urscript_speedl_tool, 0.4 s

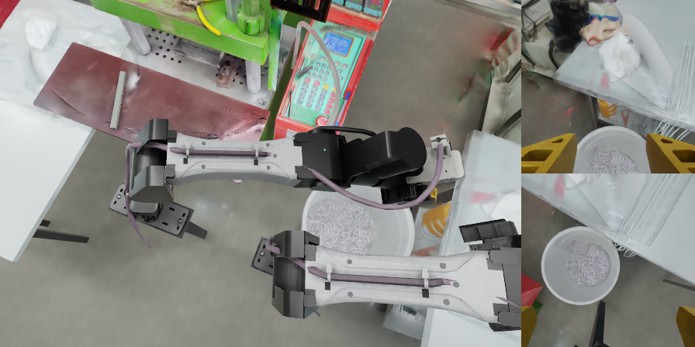R 369 522 -13, 46 89 6, 16 -1 -99, 94. L 301 549 149, 89 45 3, 3 1 -100, 43. Camera 827, 0 96 27, 100 0 0

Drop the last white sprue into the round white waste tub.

speedl(in_tool([0.000, 0.000, 0.000, 0.00, 0.00, 0.00]), a=5) # right
rq_move(0) # right
speedl(in_tool([0.028, -0.001, -0.084, -0.02, 0.01, 0.00]), a=5) # left
rq_move(136) # left
